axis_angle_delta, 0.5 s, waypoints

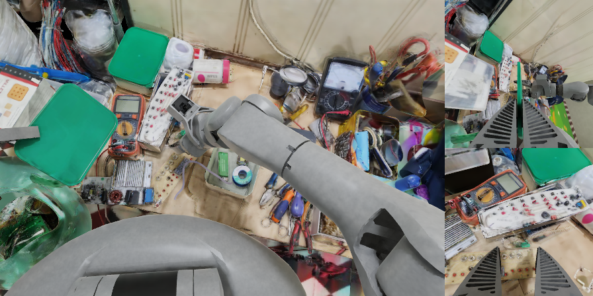R 570 -49 55, 32 29 -90, 75 -66 5, 73. L 488 217 291, 34 -77 -53, -23 -62 75, 9. Camera 249 -76 835, 34 -9 -94, -6 -100 7

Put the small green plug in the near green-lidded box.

right position: 1.1 1.5 -3.4; rotation: -0.31 0.18 0.93 0.4; gripper: 7.4
left position: 0.0 0.0 0.0; rotation: 0.61 -0.63 -0.48 0.1; gripper: 0.0
